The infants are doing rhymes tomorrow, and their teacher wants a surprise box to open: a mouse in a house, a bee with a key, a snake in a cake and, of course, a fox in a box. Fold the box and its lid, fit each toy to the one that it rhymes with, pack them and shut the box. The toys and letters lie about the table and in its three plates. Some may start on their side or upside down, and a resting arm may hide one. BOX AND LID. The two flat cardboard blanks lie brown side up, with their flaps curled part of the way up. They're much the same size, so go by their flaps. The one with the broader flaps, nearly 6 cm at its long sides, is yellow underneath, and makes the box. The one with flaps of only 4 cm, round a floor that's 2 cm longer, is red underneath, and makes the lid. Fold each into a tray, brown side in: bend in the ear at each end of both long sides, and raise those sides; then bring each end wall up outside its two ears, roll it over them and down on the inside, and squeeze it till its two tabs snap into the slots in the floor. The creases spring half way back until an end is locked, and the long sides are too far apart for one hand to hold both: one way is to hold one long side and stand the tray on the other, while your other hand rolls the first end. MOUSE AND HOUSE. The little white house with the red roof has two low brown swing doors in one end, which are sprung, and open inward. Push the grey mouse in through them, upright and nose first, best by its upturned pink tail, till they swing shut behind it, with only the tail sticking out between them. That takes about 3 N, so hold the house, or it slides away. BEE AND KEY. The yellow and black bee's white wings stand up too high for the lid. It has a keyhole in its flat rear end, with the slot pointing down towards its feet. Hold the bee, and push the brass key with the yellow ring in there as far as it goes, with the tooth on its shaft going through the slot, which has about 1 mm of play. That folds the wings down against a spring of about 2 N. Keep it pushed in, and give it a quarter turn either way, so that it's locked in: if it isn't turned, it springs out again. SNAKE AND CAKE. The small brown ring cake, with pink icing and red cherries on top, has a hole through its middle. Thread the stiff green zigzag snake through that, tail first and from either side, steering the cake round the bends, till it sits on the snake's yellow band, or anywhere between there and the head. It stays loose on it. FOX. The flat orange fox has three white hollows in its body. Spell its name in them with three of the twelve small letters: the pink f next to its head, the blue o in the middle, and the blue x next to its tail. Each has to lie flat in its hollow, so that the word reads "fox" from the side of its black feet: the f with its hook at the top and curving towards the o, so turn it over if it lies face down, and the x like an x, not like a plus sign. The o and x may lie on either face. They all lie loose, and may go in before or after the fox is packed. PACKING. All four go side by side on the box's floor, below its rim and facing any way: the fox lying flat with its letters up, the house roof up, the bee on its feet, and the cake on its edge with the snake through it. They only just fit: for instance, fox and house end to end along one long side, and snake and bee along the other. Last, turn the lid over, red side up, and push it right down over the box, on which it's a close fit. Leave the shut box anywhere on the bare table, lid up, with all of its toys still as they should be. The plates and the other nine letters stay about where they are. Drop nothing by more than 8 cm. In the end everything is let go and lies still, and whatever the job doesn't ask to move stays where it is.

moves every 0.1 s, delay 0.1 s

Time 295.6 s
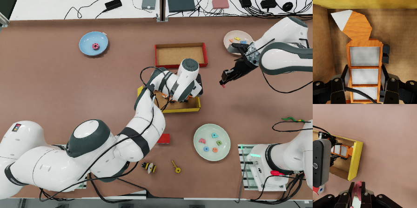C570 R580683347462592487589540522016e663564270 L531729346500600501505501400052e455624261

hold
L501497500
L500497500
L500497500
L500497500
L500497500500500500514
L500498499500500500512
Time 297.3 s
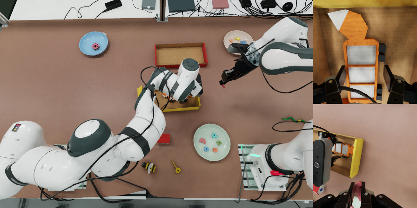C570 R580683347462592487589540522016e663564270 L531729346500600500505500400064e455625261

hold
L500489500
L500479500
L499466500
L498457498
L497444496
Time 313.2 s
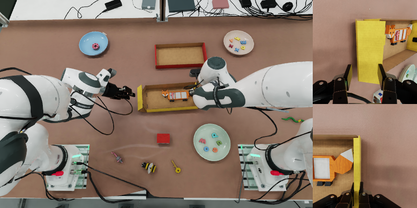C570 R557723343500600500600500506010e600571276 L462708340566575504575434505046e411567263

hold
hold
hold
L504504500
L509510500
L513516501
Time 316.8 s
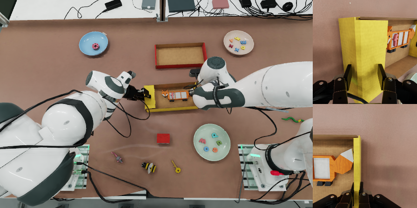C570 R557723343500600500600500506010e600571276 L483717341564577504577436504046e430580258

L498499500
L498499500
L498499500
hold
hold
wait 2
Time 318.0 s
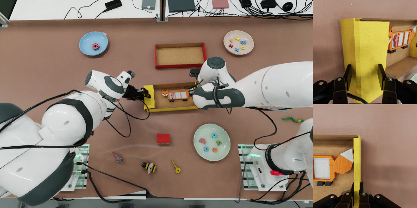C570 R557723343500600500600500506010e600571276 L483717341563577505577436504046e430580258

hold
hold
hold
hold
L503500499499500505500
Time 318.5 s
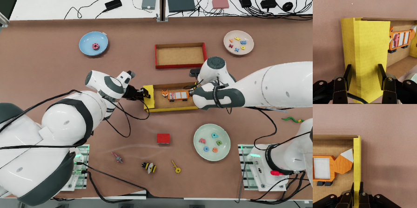C570 R557723343500600500600500506010e600571276 L482717341563577504577436505046e430580258

L505502499499500511500
L507502501499500516500
L509502503500499519500
L508505505501499523500
L507507506501499525500
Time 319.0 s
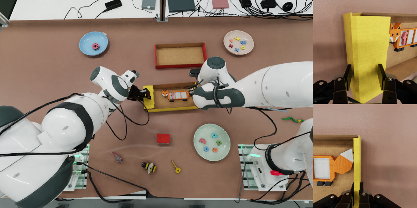C570 R557723343500600500600500507010e600571276 L483718339554584501584447505046e430580256

L506510508502499527500
L505512511503499528500
L502514512504499527486
L501515512504499525486
L499515512504499524488
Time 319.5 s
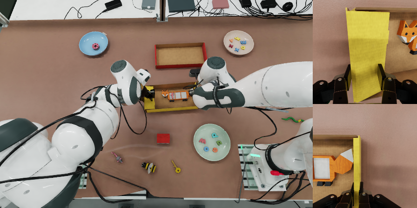C570 R557723343500600500600500507010e600571276 L483719338522597497597478506039e435585250

L499514512504500523500
L497513512504500517491
L495512512505500511490
L494510511505500506491
L495509510504500504500
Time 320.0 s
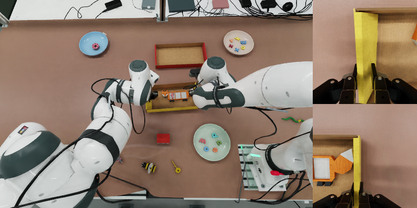C570 R557723343500600500600500507010e599571276 L482722338503600496600497506023e441594246

L495508509504499503500
L496508508503499502500
L496507508503499502500
L496507508503499502500
L496507508503499502500
L496507508503499502500
L496507508503499502500
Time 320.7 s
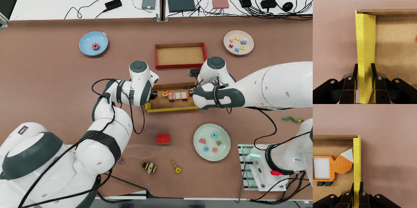C570 R557723343500600500600500507010e599571276 L481723338501600497600499506023e442595246

L497507508503499502500
L499505507503500501500
L501503505
L502502504
L502501502
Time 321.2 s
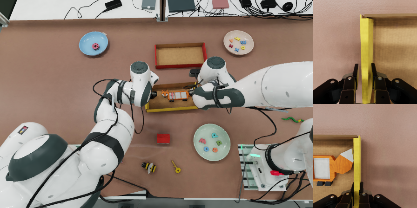C570 R557723343500600500600500507010e599571276 L480725340499600499600501506023e443597245

R501501499 L502500501
R502501499 L503500500
R502501499 L503499499
R502501499 L503499498
R502501499 L502499498
R502501499 L502499498
R502501499 L502499498
R502501499 L502499498
R502501499 L502499498
R502501499 L502499499
R502501499 L501499499499500499477
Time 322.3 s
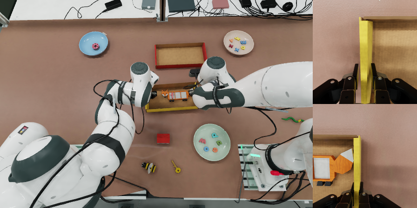C570 R557723343500600500600500507010e599571276 L480725341499600501600501506023e444598245

R502501499 L501499499499500500477
R502501499 L501499499499500500478
R502501500 L501499499500501500490
R502501500 L501499499500501500490
R502501500 L501499499500501500490
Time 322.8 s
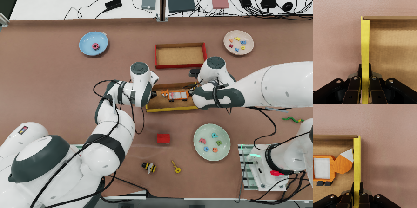C570 R557723343500600500600500507010e599571276 L480725341500600500600500506010e444598245

R502501500
R502501500
R502501500
R502501500
R502501500
R502501500
R502501500
R502501500
R502501500
R502501500
R502501500
R502501500
R502501500
R502501500
R502501500
R502501500
R502501500
R502501500500501500520 L501499500499499500520
R502501500500501500520 L501499500499499500520
R502501500500501500520 L501499500499499500520
R500499500500501500509 L498500500499499500510
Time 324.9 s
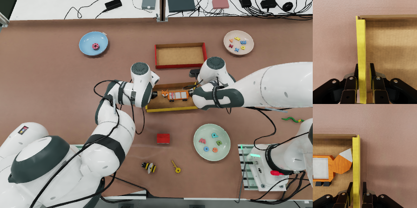C570 R557724343501600500600499506025e599572276 L482725340500600501600500505025e444598244

R497495501 L494501501
R494493501 L493501501
R494493501 L493501501
R496493500 L493501501
R497495498 L495501500
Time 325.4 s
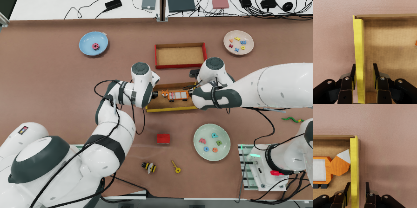C570 R558725343502600500600498506030e598572276 L482725340500600501600500505030e444598244

R499495497 L497500499
R500496497
R501498497 L501499498
R502499497
R503488497 L501485499
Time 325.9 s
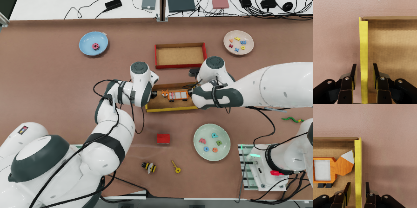C570 R556723343500600500600499506030e599571276 L480725341500600500600500506030e443597245

R503476497 L500470500
R503464498 L500456499
R503457498 L502449498
R503448487500497501500 L501442492501503500500
R502442477500495501500 L499439489501507501500
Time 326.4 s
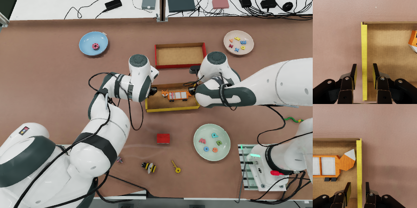C570 R556714343502600500600498505030e607568274 L480713342499600500600501506030e439593243

R500456453499490501508 L496453482502513502500
R498472433499486502508 L495469478502519502500
R500487421499484502507 L493486474503525503500
R502496416500483502500 L491495474503530504500
R503498417500484502500 L488498471505539506500
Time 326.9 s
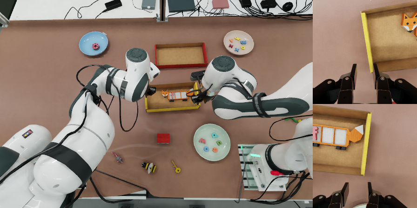C570 R556701324502600499598498519038e630561272 L478699335495600500599505487030e430584237

R503498420501484502500 L486498467507547507500
R505497423501484502500 L484497460506552508500e462483467
R506496425502485502500 L482497455504554509500e456482467
R511496426502485503500 L481497452502555510500
R515496426502486503500 L481497453501555511500
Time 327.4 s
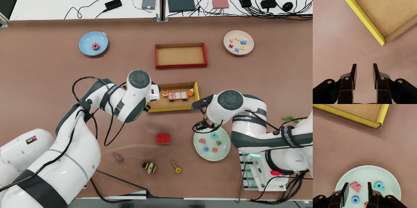C570 R559702292503600498592498538038e645560270 L470699321485598510574518436030e420580226

R516511437502487503500 L478496453499555512500
R514525447501489503500 L476496453498554513500
R508523469501493502500 L474495452498554514500
R502516487502496501500 L473495452497554514500
R496508500 L469495451496553515500
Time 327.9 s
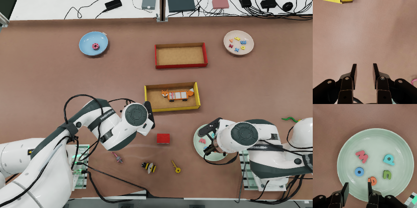C570 R565707269501600498586500551038e651561270 L459700301475595519513523404029e402576216

R492504505 L465494452495553517500
R492503505 L461494453494552518500
R492503505 L459494455494551519500e428503486
R493503506 L467510465496543515500
R495503506 L475528475497536511500
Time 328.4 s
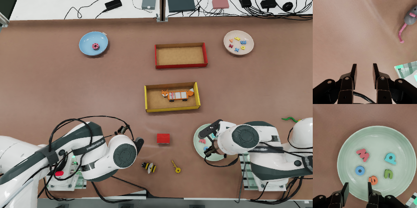C570 R565708268500600498586501551037e650561270 L442702280466590527449506414029e381574211

R496502505 L489524489499523506500
R498500503 L500516497499514502500
R499499502 L509505500498507499500
L514499502498505497500
L515498503499504497500
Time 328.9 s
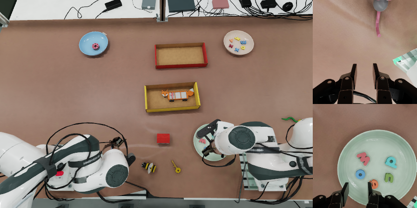C570 R563709269501600500586499552037e647560269 L434709274464587534431499428029e376573211

R502499500 L515497504499504497500
R502499500 L512497504499503497500
R502499500 L509497502
R502499500 L506497501
R502499500 L503498500
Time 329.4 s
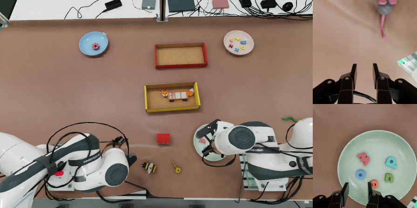C570 R563709269501600501586499552037e647560269 L437708275467588534428500430029e376573212

R502499500 L502499499
R502499499 L500499500
R502499499
R502499499
R502499499
R501508498 L498503485
R501517498 L497506471
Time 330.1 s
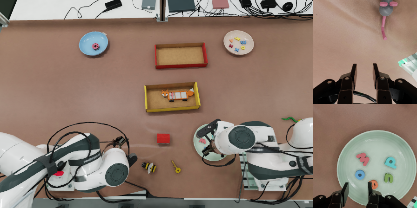C570 R564709270501600501586499552037e646560269 L438708275468588534428500431029e376573212

R500526498 L497509456
R500526500 L496509458
R499532502 L494519470500497500500
R498534502 L492527484500496500500
R497534501 L491532492499495500500
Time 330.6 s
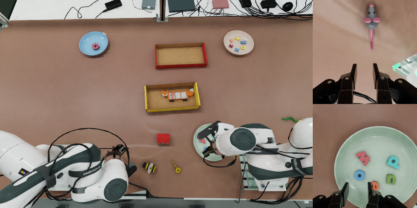C570 R565714269499600500586501551037e640560268 L438710267468587537425501434029e374574211

R497532501 L493532495498494499500
R497528502 L492529495497494499500
R496523503 L493525494497494498500
R495519504 L493522493497495498500
R494516505 L492519493498495498500
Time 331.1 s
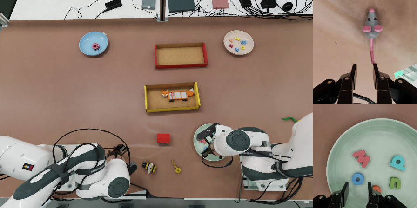C570 R565722268500600499586501551037e628560265 L437719268467587537425500433029e383574211

R493514505 L492518493498495498500
R493513505 L492516493498495498500
R493514506 L492515493499495498500
R494515506 L492515494499495498500e508503498
R494513506 L493513493499495498500
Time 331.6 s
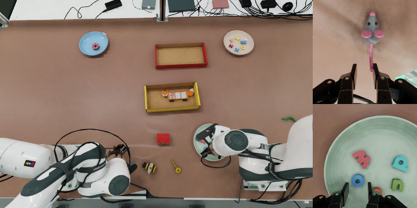C570 R565725268500600498586501550037e623561264 L436722268467587536426500433029e387574212

R494512505 L494510494499496498500
R494510505 L495507496499496498500
R494508504 L495506496499496498500
R494508504 L495506496499496498500
R494507503 L495506496499496498500
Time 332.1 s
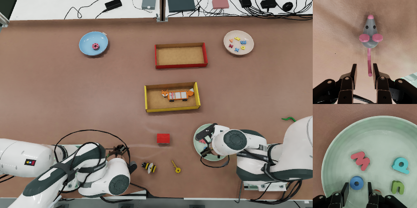C570 R565726268500600499586501551037e620561263 L436724267467587535427500432029e389575211

R495507503 L495505497
R497507504 L496503498
R499505504 L498502498
R500502503 L500501498
L500500498
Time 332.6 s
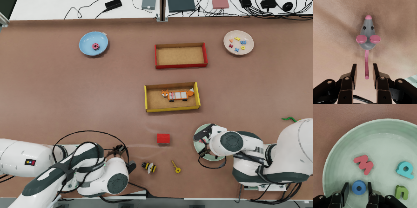C570 R564728269501600500585499552037e616562261 L434725267467588534428500430029e389575211

R501498500
R502498500
R502498499
R502498499
R502498498
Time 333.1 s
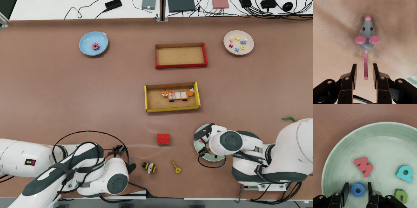C570 R563728269501600501586499551037e615563260 L434725267467588534429500430029e389575211

R502498498
R502498498
R502498498
R502498498499500500462 L501499500500501500470
R502498498499500500462 L501499500500501500470
R502498498499500500465 L501499500500501500472
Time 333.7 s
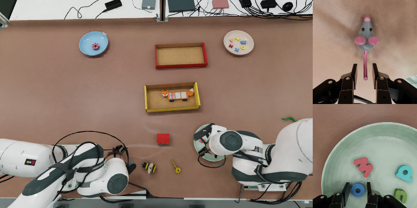C570 R563728270501600501586499551035e615563260 L434725266467588534429500430028e389575212

R501498498499500500474 L500499500500501500488
R500498498499500500474 L500500500500501500494
R500498499499500500474 L500500500500501500494
L500500500500501500494
hold
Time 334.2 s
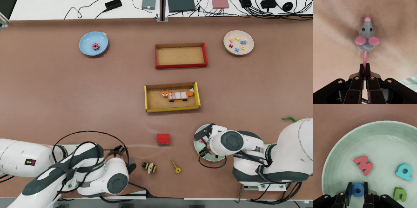C570 R564728269501600500585499552025e616562261 L435725266467588533429500430006e389574212

hold
hold
hold
hold
hold
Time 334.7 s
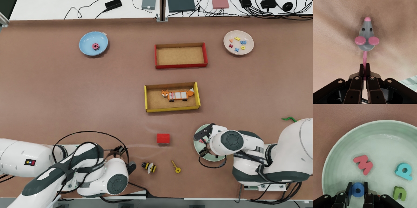C570 R564728269501600500586500552025e617562261 L435725266468588534429500430006e388574212

hold
hold
R499488501 L500479501
R499476501 L500459501
R498464501 L503452499500495499494
R496455500 L507454498501491497494
